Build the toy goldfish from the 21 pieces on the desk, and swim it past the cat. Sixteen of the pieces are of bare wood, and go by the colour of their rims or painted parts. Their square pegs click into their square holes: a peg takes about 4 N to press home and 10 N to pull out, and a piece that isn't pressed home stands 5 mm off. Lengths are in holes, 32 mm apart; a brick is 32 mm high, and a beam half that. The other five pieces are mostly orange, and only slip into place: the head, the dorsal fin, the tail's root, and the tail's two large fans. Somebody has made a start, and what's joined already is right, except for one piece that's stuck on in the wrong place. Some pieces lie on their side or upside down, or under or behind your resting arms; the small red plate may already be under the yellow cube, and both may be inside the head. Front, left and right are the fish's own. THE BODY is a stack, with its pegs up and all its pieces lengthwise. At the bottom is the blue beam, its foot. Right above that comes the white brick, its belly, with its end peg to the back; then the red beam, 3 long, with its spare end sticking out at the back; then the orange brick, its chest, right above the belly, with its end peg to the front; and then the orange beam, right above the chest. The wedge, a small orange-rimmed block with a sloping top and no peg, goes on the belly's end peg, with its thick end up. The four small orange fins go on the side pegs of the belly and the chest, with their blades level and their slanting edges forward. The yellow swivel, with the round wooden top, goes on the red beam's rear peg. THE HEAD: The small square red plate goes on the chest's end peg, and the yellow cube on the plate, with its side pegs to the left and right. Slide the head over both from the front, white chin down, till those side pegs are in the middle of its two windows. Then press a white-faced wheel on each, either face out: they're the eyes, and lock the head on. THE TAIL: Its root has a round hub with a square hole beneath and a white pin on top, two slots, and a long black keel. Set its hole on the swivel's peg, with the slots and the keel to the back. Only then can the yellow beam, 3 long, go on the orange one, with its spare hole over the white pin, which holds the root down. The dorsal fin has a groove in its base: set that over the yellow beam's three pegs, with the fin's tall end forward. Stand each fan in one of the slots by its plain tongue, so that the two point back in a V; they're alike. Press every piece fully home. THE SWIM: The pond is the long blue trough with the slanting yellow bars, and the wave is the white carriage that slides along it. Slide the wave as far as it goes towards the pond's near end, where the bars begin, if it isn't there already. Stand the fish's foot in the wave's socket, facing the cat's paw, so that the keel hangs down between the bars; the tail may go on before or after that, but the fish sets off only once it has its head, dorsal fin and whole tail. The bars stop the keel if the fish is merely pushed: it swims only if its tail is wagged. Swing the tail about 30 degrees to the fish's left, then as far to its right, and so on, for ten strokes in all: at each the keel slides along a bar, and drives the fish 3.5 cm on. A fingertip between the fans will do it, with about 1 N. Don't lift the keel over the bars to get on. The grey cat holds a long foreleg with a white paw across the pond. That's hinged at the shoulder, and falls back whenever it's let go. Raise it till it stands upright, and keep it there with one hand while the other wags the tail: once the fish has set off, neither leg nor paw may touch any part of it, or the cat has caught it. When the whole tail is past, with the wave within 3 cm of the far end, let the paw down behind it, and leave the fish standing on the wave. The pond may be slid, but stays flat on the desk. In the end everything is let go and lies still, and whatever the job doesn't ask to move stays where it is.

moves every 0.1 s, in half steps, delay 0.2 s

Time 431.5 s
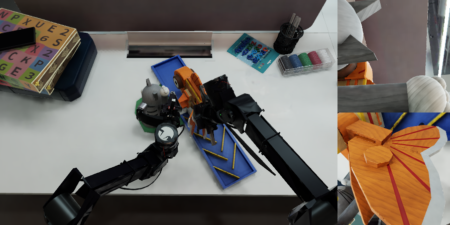C562 R516691349460585535520545413000 L500683366508505600513401503000

R560500511
R557504514
R557504518
R548502543504498501500
R532502560507498505500
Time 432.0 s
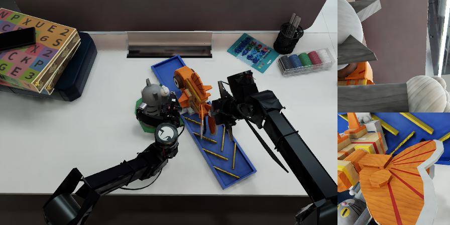C562 R529690354460584536519546413000 L500683366508505600513401503000

R514502550506496506500
R517500555507498505500
R521500565506500502500
R523502555
R519504536503500499500
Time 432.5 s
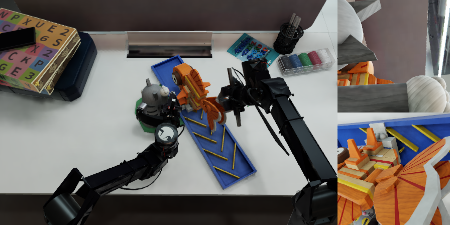C562 R535690366454580539517551415000 L500683366508505600513401503000

R512502526
R505502515
R503502503
R497502471
R493504449
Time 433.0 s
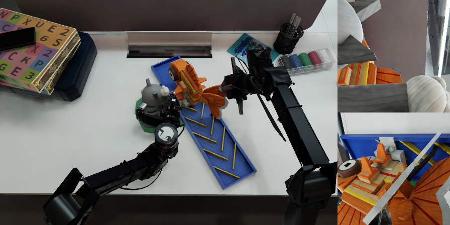C562 R537690375455579541516553417000 L500683366508505600513401503000

R470496441
R453492447
R457496461
R457498472
R454500475502504501500
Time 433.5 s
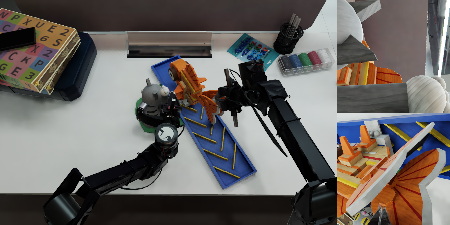C562 R532690365454580540518552417000 L500683366508505600513401503000

R438496489504502506500
R439494506507502509500
R453494513507502509500
R458496510506500506500
R460496505504500506500
